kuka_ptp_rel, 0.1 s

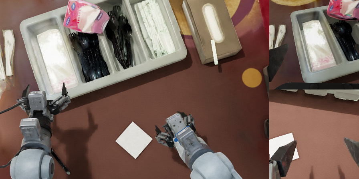R joints -103 70 12 123 5 -41 7, 259 -119 160, 56 18 -81, 36 -93 4, 78. L joints 91 -71 -26 -115 -17 28 -4, 429 214 225, 81 -12 -57, -13 -99 2, 101. Camera 168 2 1349, 17 -3 -99, -20 -98 0

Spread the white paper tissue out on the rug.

R: PTP_REL {A1 8.31, A2 -6.51, A3 -10.06, A4 -0.75, A5 13.48, A6 0.04, A7 12.17}
R: GRIP(69.6)
